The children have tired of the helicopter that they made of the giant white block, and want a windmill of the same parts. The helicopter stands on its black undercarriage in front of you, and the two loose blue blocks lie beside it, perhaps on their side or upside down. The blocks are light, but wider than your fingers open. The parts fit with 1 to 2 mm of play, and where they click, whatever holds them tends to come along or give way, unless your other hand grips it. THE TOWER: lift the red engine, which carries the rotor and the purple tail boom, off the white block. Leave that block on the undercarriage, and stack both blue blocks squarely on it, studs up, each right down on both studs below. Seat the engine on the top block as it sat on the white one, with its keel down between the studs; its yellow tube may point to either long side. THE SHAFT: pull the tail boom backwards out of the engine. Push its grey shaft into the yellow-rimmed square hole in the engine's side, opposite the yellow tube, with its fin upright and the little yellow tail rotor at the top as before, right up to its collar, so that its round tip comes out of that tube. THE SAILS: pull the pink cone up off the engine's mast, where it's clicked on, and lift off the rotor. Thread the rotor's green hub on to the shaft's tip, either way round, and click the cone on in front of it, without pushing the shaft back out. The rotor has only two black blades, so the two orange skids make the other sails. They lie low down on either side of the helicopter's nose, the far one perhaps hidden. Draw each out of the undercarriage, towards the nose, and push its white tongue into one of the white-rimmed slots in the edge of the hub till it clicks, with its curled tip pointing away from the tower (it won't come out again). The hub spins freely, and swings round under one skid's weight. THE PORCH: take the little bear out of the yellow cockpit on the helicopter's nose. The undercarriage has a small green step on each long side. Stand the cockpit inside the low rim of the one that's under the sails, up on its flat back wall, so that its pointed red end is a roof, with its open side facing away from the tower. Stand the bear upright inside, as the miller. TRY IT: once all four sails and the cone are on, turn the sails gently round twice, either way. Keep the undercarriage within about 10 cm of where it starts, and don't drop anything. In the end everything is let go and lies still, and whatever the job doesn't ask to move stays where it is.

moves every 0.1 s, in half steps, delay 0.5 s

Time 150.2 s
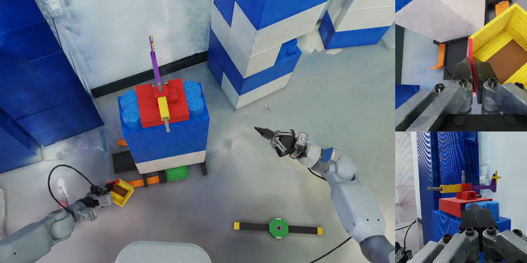C567 R554749359410476537539493592000e630734247 L431853341545561565514567427004e359741243

L566488500524522520497
L569492505525520518497
L571500511525518518497
L573504520527516518497
L548504514516510512497
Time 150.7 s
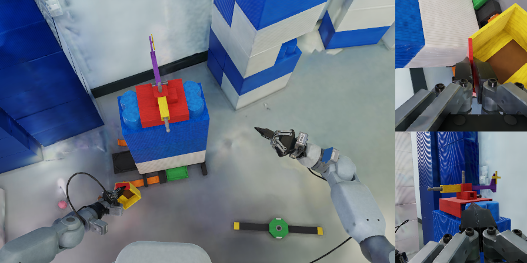C567 R554749359410476537539493592000e630734247 L443849338547557567484581443004e360744244

L543510518514506511497
L549512529519506514497
L564514524518508512497
L557516529515504514497
L558516533515502516497e551562509
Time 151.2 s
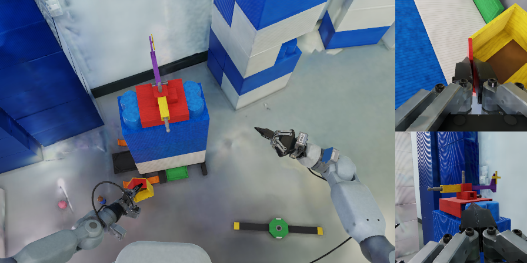C567 R554749359410476537539493592000e630734247 L458849341549551571466586462004e365754246

L567516533515502514497e558564508
L538510523509500508497
L538510523506500510497
L551510529509500514497
L569508529512502513497e563552512
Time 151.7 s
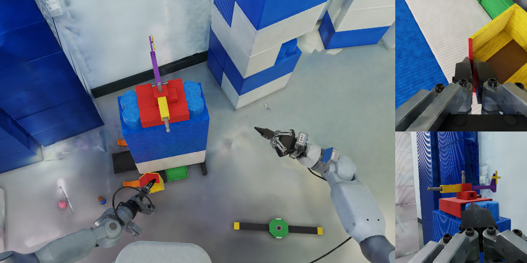C567 R554749359410476537539493592000e630734247 L474852349546545577452585479004e375768250

L544508522507502508497e548540496
L528512520503498507497
L524512524504498509497
L534506522505500507497
L525506516503500507497e536524494
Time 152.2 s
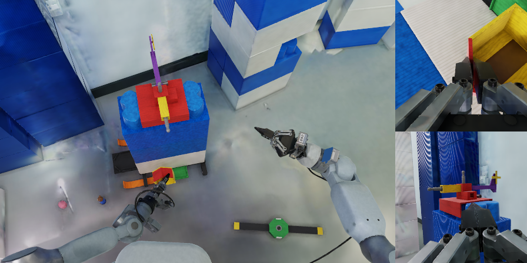C567 R554749359410476537539493592000e630734247 L486854355542543580444581486004e386777253

L520504512e532524484
L509504508502498502497
L502508511
L502510509
L504508511e519512488
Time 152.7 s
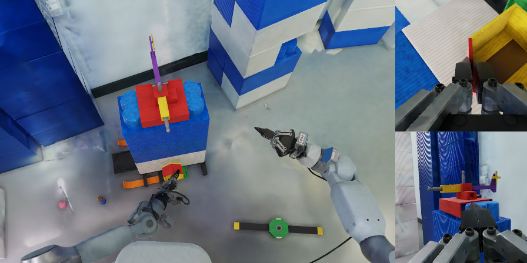C567 R554749359410476537539493592000e630734247 L494857360539544581439578488004e396785254

L504508511e521514486
L501508513
L498506508
L499500504
L501496504
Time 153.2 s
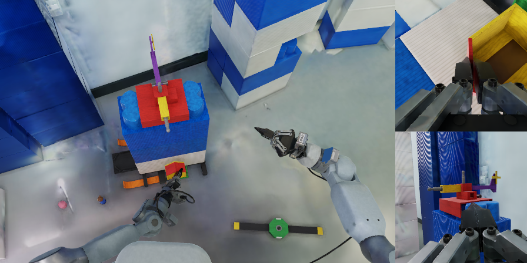C567 R554749359410476537539493592000e630734247 L496859362538544582438577488004e400788253

L501496504
L501496504
hold
hold
hold
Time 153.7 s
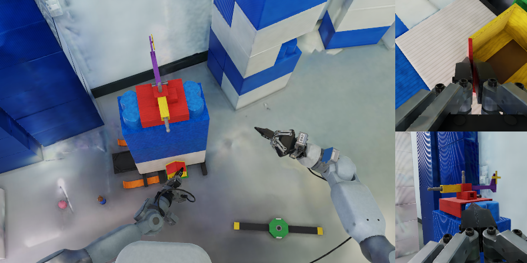C567 R554749359410476537539493592000e630734247 L496860363538544582438577487004e402789252

L500504500
L500508502
L500514502
L498516502e517510487
L498512500e516510483
L497514497
L498514498
L498510498
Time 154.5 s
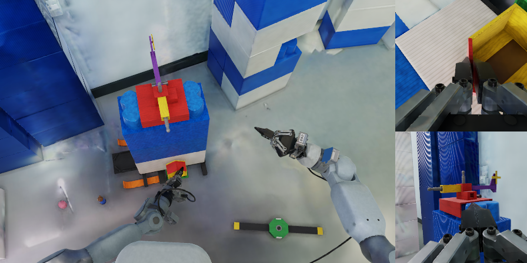C567 R554749359410476537539493592000e630734247 L496862364538543582438577488004e404789251

L498506498
hold
hold
R505508487502504490540 L498502498500498500523
R510516473505506478540 L498502498500498500523
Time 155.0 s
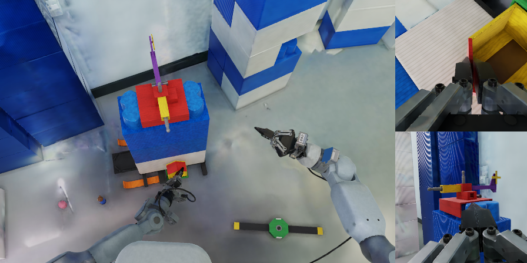C567 R554749359410476537539493592000e630733247 L496864364538543582438577488004e406791250

R513522460503506468540 L489492477500500500519
R512524454501508465540 L479480457500500500505
R512520455501508467540 L465478443497502505500
R507520457500506471540 L461476443494504509500e450476455
R505514466499504477535 L465478452496504507500e458478458
R507516469498504479522 L457484460494502509517
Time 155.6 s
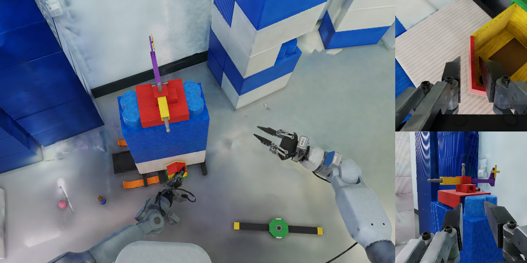C567 R556753354409491541542484589045e632725240 L494863361537543582438577488025e403789247

R509520469497506477510 L443492463490506516517
R511520470497506477500 L442490467490506516512
R509518469497506477500 L443494471492506519500
R511520470495506476500 L441502471489508520500
R509518469495506476500 L436506472489508520500
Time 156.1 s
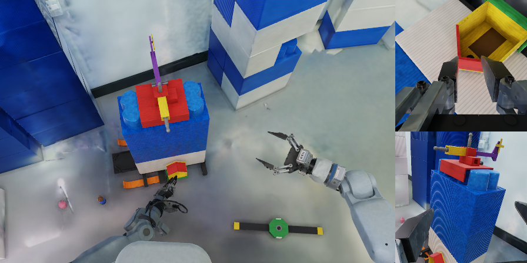C567 R559756347412511546542474587098e634712229 L485859350536549579432572486030e393784241

R510518472495506476500 L438510476490506518500
R510520472495506476500 L438514476489506520500
R512518472495506476500e484446478 L433514477489506520500
R512520472492504478500e483448482 L434514482493506521500
R512524472492504478500 L432518483493504521500
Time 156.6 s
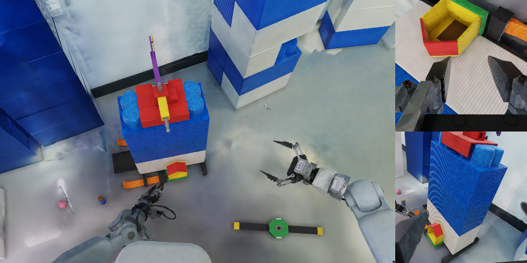C567 R564762339420533551541467585100e631698220 L467860342530563571418556485041e379773240

R514524474493504476500 L434520482493504521500
R514524474491504476500 L432518481497502522500
R515524477491504477500 L433518477501500523500
R515524477491502477500 L435522472502498521500
R517528477491502477500 L433526469504498521500
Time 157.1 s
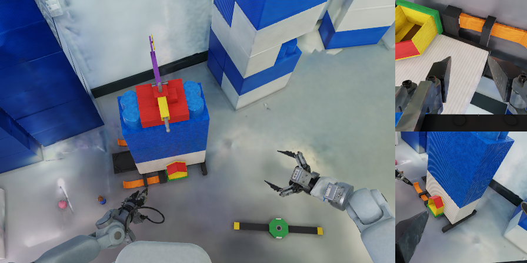C567 R568768333432552552538464585100e628687214 L450865338520573565409538485041e372765241

R519530478491502477500 L431526471506496522500
R519532478491500477500 L431530467506496522500
R519534478488498479500 L432530465508496520500
R521540478486498479500 L432532465508494518500
R523542480488498479500 L432534463508494518500
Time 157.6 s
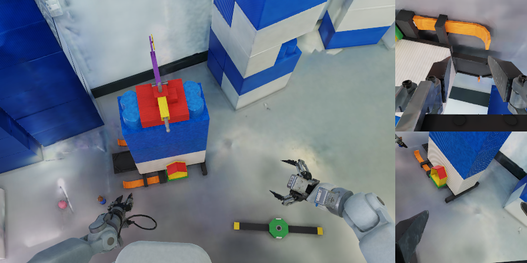C567 R573774327445567550534463587100e625681211 L435868334507574567404522486041e369761240

R523550478486496479500 L438534466510496519500
R528558475485492476500 L438534466510496519500
R520546482488492481500 L451528471507496514500e515518470
R521548486489492483500 L475518482501498506500e512512474
R526558485488490481500 L491506494
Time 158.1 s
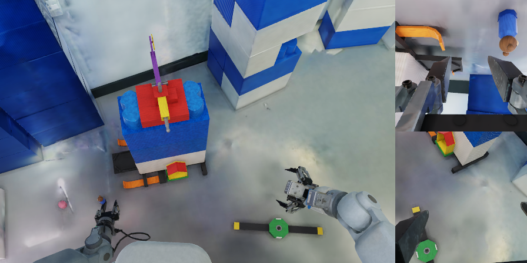C567 R580785321462583540525467591100e625679213 L416874327491566574402505483041e370762235

R526560483487490483500
R523560487489488485500e515530534
R526564485489486483500e515536534
R524566483489484483500
R522566484491484486500 Le506506483
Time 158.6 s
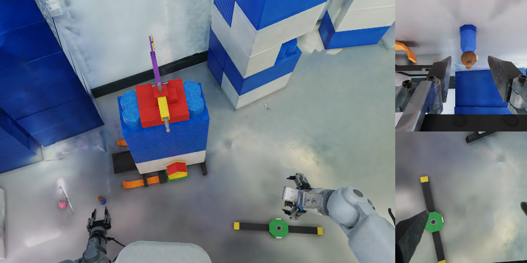C567 R586799316475593528512475596100e628685220 L409878323485563576402499481041e372764231

R521568486493484486500 Le508506481
R521570486493482486500
R518570483495482487500
R516570485497482487500
R514572481497482487500
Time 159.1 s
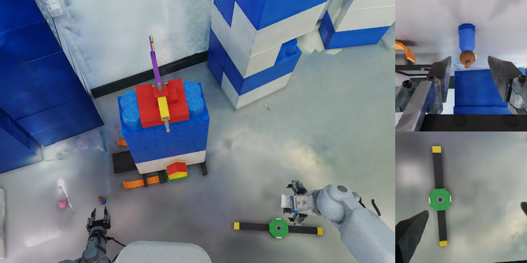C567 R592813313485597518496481598100e632695226 L409878323485563576402498482041e372764231

R512574480497482487500
R511574478497480485500 Le507506485
R509572477499480485500 Le508506483
R505572475501482486500
R505574475501482484500
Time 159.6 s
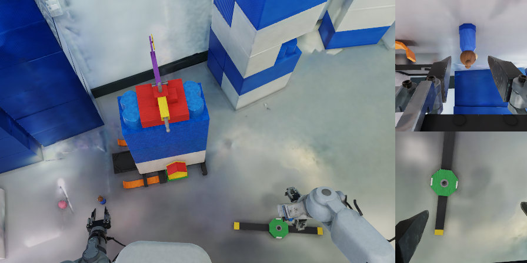C567 R597832310497599513475486596100e634712229 L409878323485563576402499481041e373765228

R503570476501484486500
R499570475503484484500
R501572476506482481500
R494562472503486484500e485556486
R492560472506488481500e479562483
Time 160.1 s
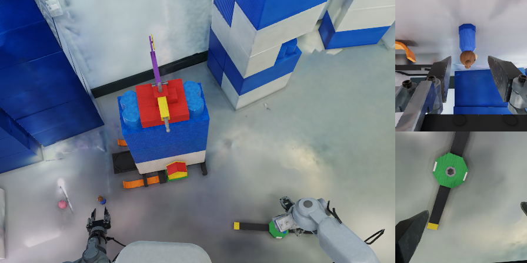C567 R599848307508598516458489590100e633725230 L409878323485563576402499481041e373765227

R492558478509488477500 Le507506487
R487552473503490484500 Le507506485
R491542476503492484500
R496534483506494483500
R487536477505494487500
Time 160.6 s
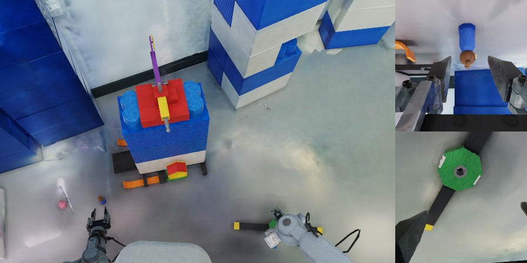C567 R600863304523594525444492582100e629738228 L409878323485563576402499481041e373765226

R492528482504494489500
R495518485502498492500
R496514489500498492500e483526484
R497514493502498490500e480530481
R494516489502498490500
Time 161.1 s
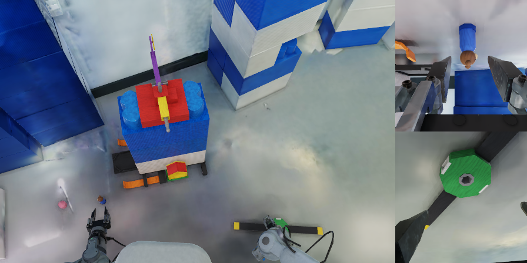C567 R596873300535588533436496577100e624751226 L409878323485563576402499481041e374766225

R496514489504498491500
R494516489504498493500
R496512489501500494500 Le506504489
R500506492e487514483 Le506504489
R501502496e491508484
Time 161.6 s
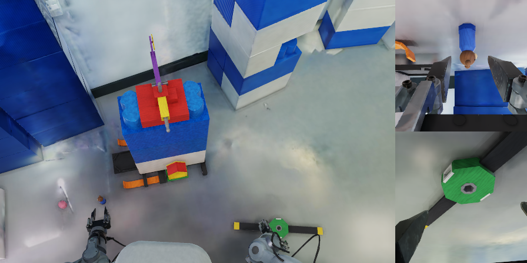C567 R595876299541584537434499575100e620758224 L409878323485563576402499481041e374766224

R503502495
R504502499
hold
hold
hold
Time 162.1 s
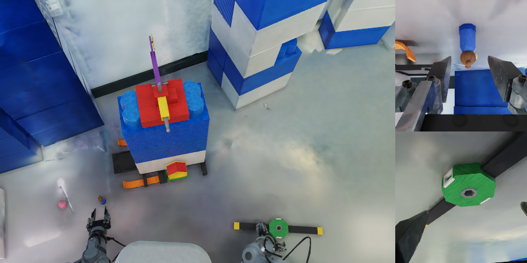C567 R594878297543582538434500575100e617762222 L409878323485563576402499481041e375766223

hold
hold
hold
R509518508 L496518520
R515536516 L492534539
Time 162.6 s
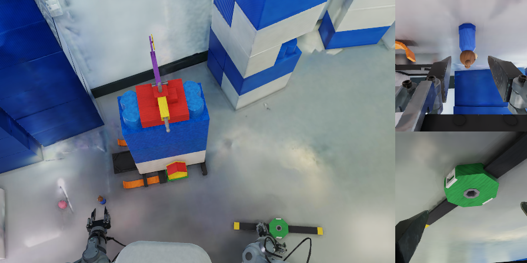C567 R594878297543582538434500575100e617762222 L409878323485563576402499481041e375767224

R515526514 L489524532
R517522514498500500500 L486520528
R515526516 L490524528
R519526518e484520490 L489524530
R512514511e485514486 L492514519
R511514504 L494510511
R511516504 L496510509
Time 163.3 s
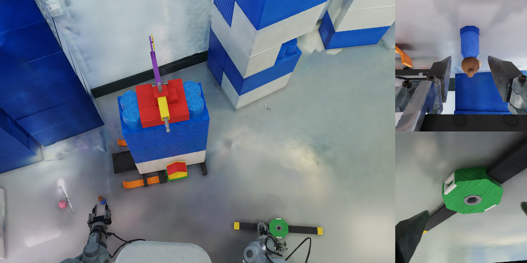C567 R597885299543582537433501574100e615765222 L408884330485563576402499482041e378771226

R511516506 L496510511
R508512510 L496508509
R506508510 L496506507
R506508510 L497504503500498500471
R507510508 L498502502500498500471
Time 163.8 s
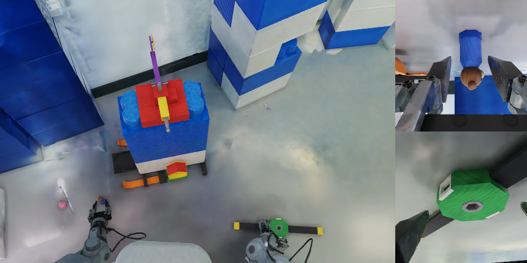C567 R599889301543582537433501574100e612768221 L407887333485563576402499482041e380773228

R507510508 L498500500500498500479
R505506505502500500469 L496500501500498500489
R503500505502500500469 L498500502500498500489
R502498502500500500477 L498500502500500500489
R500500500500500500489
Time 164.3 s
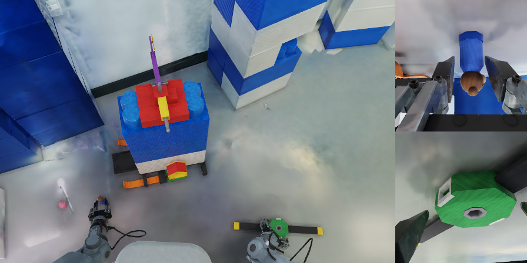C567 R601892303543582537433501574100e611769222 L407888335485563576402499481023e381774229

R502498500500500500489
R502498502500500500489
hold
hold
hold
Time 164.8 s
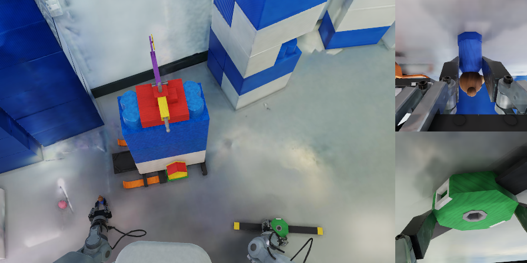C567 R601892303543582538433501574082e611769222 L407888335484563576402499481024e381774229

hold
R500482502 L504486499
R500466500 L508470502498500500490
R498452500 L536460506490500500490
R497446497 L563454514484500501490
R496466499 L583456522488500497490
R496488501 L583464522491498496490
R497502495 L583478514488496497490
R499502496 L557484512495498497490
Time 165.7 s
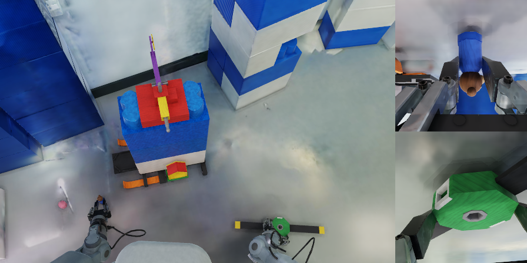C567 R602885304543582537433501574082e614766222 L409884334483567572402496480024e380774230

R499502496 L557486510497498495490
R499502496 L560490505497496497490
L586484510497494493490
L556488506
L556490506501496496490
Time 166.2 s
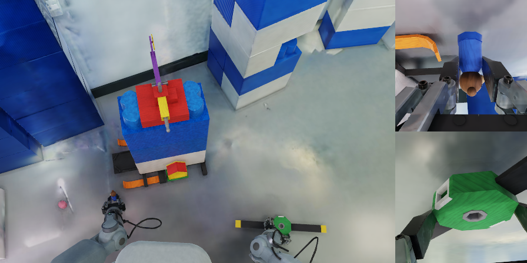C567 R602882304543582538433501574082e616764222 L425878339483573566402496479024e384777233

L562492505503496497490
L585492506504496493490
Re493506492 L550496505
Re493506492 L550496505
L558496508504498499490
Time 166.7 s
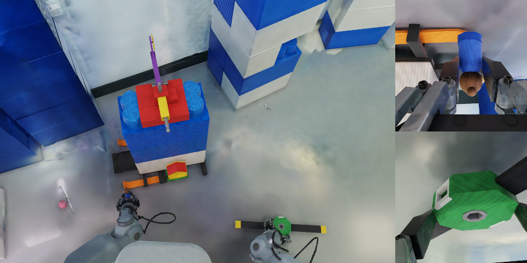C567 R601882304543582538433501574082e616764221 L437876340481575563403497474024e392783235

L582494510507498495490
L551498503
L550500507504502501490
L557500512505502503490
L579500511506502499490
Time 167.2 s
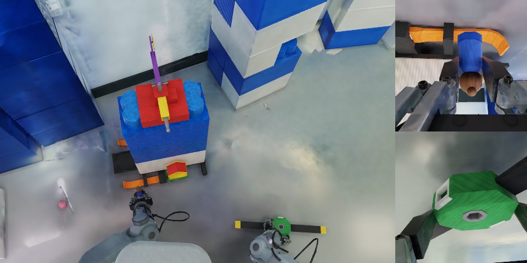C567 R601882303543582538433501574082e615764220 L454874342482574565404502472024e401789237

L550502507
L547504510503504503490
L553504518507506506490
L566504516507506504490e543508538
L550506513505504505490e533504538
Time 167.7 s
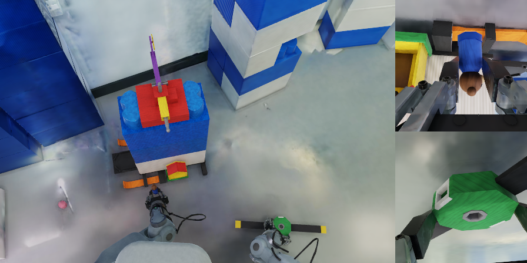C567 R602882304543582538433501574082e615764220 L470873344483571569404504472024e413794240

L538506514505504505490
L532504511505504505490
L525506507503504505490
L523504507
L519502508503502503490e507498526
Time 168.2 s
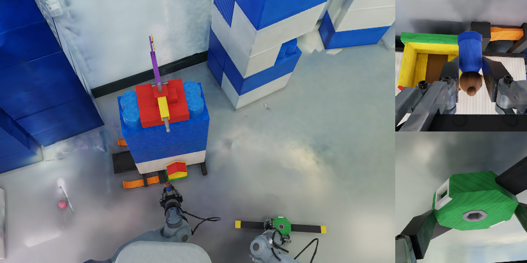C567 R601882303543582538433501574082e615764220 L482874347483567572403502476024e422797245

L517500508e502496527
L515500507503504503490
L515502505
L518502504502504502490
L512500503
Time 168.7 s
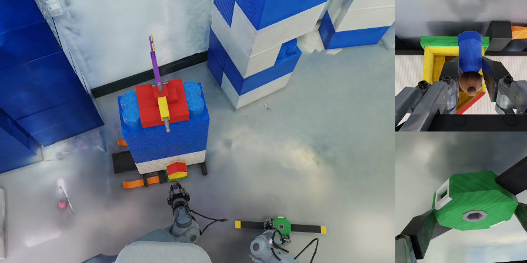C567 R601882303543582538433501574082e615764220 L488875350483564575402500478024e428797250

L504498501
hold
L504498501
L504498501
L504498501
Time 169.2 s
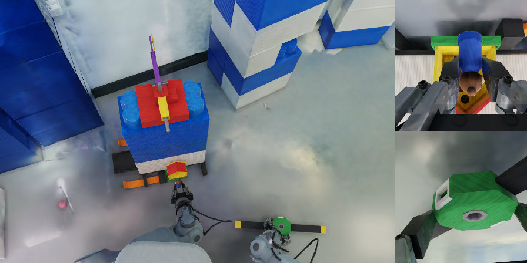C567 R601882303543582538433501574082e615764220 L491876351484563576402499480024e429797254

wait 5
L497500512
L496500526502498498490
L492500537
L490502537
L490500528e495492534
L491502523e492490535
L493500523
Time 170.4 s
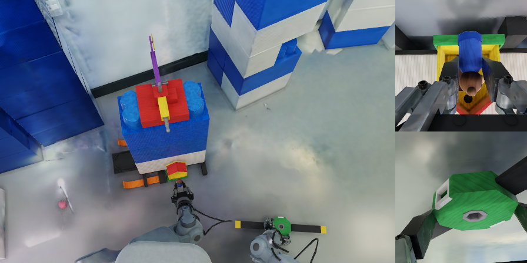C567 R601882303543582538433501574082e615764220 L492876354484562577402499481024e430796256

L492502519
L493502515
L494502511
L493504513e495494522
L495506513e497492524
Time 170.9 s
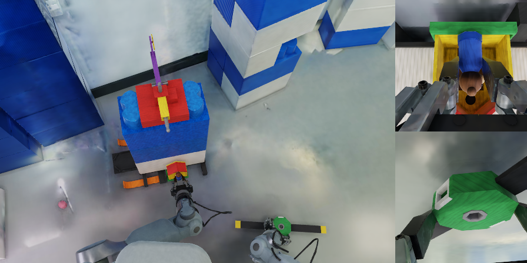C567 R601882303543582538433501574082e615764220 L490876360484562577402500480024e430795261

L493502515
L493504505
L496502499
hold
hold
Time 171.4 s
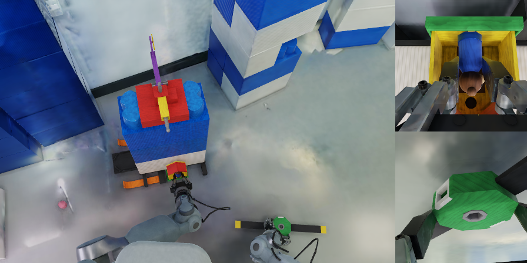C567 R601882303543582538433501574082e615764220 L490876364484562577402500480024e430794264

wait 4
R505472503500496508490 L500502500500500500514
R511442506502492519490 L500502500500500500513
R516444512503494513490 L500502500500500500511
R506444510501492513490 L502500492
R498438502502488521490 L503498484e492496507
R510424508504486519490 L504496480e490496508
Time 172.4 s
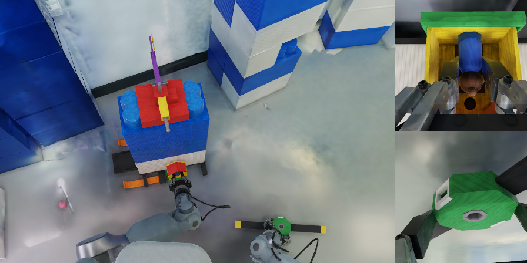C567 R601881303540584537433499574082e617760220 L489877364484562577402500480025e430794265

R502426502501484516490 L509492479
R492426500500480518490 L509490475
R492434500501482515490 L510492473
R490438498499478512490 L509486459
R477436493497474514490 L511480447
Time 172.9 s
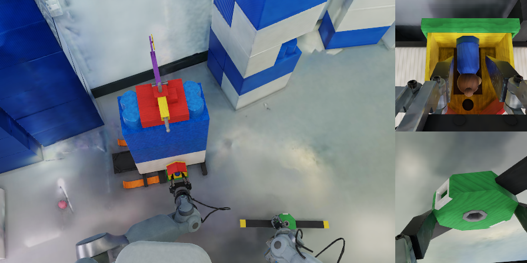C567 R603863305520588542427485567082e629735223 L489877361484562577402499479035e429794265

R487448495496480509490 L514484452
R477452493494478507490 L500478453499506496500
R467446493496472509490 L483468447501508494500
R475456501499478506490 L483474457501506494500
R478466499496480501490e485450530 L475476472500508490494
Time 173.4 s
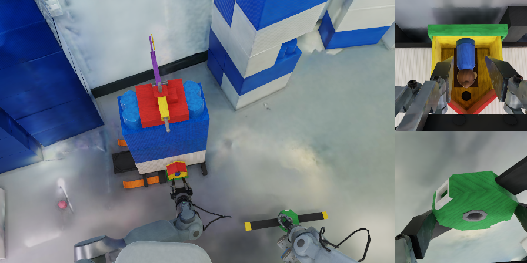C567 R600847306500590544419474552082e633707232 L491874351483562577402499479035e424794262

R465462499495476503490e483450529 L452472487501510488494
R464460505497476503490 L437476488500510490500
R466466505498478502490 L445478498500508490500
R463466510498478500490 L440480505498506489500e425462480
R459466512498476498490 L428482509496506491500
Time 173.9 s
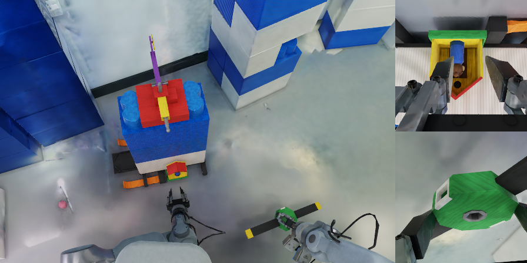C567 R593836304486591539411472536082e630688241 L486868342492563577401505486033e411791256

R474478509500486498490 L454486506497502495500
R471480510498486498490 L456488513499500496500
R463478508497480497490 L450492516495500493500
R453472517499476496490 L421492524495498497500
R472482508500486498490 L455490519
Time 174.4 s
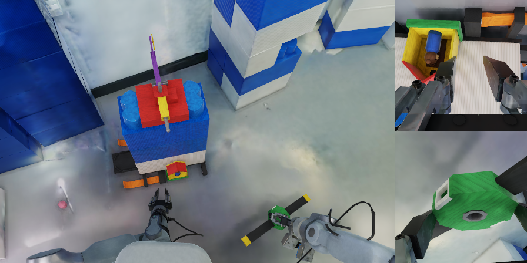C567 R584829305479592533406472519082e628681245 L471865341502565576401512492030e394783253

R467484509501486496490 L458492524498498498500
R463484510499480494490 L449498528497496495500
R448478515499476494490 L426496539497494497500
R469486512499486496490 L455496529
R465490511501486494490 L456498533500496498500
